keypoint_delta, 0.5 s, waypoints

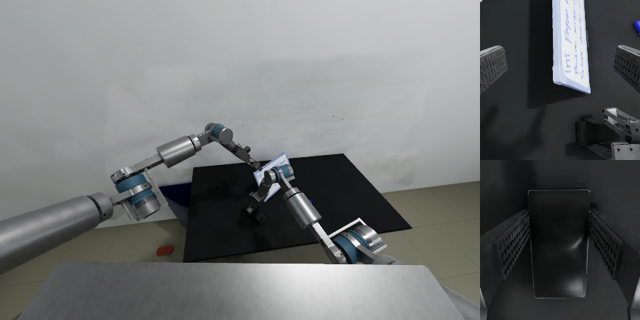R 78 821 430, -11 99 12, 73 0 68, 51. L 87 620 586, 54 81 24, 63 -20 -75, 92. Base. Camera 841, 0 70 72, 100 0 0

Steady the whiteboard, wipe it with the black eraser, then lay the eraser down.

R498506499484500485515500515 L499500501503499494499502502 B500500500
